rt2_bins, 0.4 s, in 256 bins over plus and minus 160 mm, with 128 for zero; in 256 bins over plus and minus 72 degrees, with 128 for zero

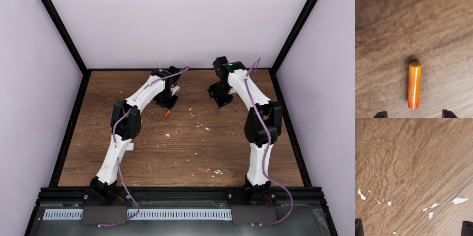R 408 -179 138, 11 11 -99, -85 -51 -15, 60. L 428 57 66, 6 -2 -100, -45 -89 -1, 31. Camera -177 -1 946, 52 1 -85, 0 -100 -1

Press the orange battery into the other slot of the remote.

0 128 128 128 128 128 128 96 128 128 124 128 128 127 177
